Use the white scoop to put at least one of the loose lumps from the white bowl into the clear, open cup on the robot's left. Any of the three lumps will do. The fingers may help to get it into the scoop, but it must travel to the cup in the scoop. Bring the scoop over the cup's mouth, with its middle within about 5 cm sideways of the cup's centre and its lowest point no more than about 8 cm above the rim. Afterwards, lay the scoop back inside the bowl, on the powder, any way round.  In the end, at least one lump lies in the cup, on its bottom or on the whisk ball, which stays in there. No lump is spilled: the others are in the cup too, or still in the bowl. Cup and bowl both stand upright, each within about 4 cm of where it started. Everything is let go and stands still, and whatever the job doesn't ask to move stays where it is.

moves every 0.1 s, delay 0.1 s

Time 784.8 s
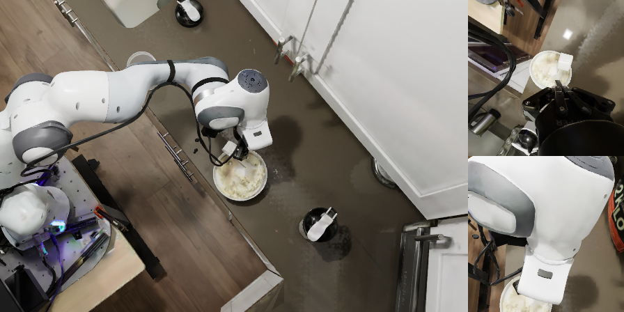C579 R510851321497595468539531587001e398758322

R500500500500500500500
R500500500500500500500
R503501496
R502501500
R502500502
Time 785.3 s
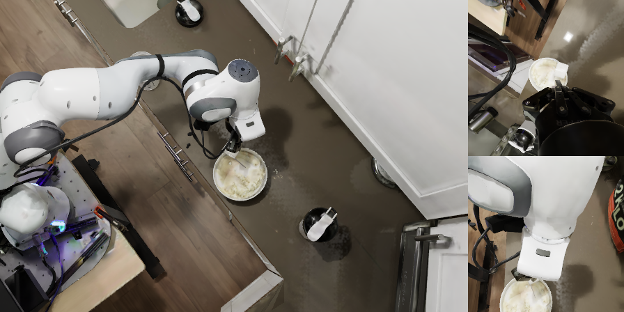C579 R506849324497595468534531588001e394756322

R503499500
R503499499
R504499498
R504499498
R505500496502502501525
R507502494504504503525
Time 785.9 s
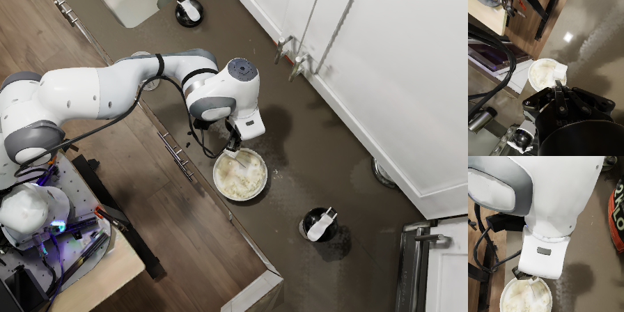C579 R506850325497595468534531589002e395756322

R510506491510507507522
R511509488515509510512
R514512485517510513500
R516514485518510514500
R517516487518510514500
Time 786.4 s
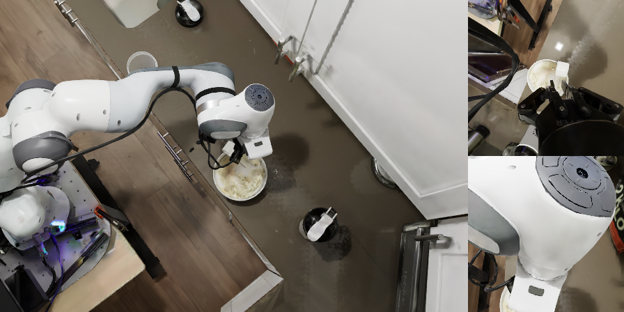C579 R508852320486598485542519589026e401758317

R518517489517509515500
R515520493516508514500
R513523496515507513500
R507525502511505510500
R502524506507503508500
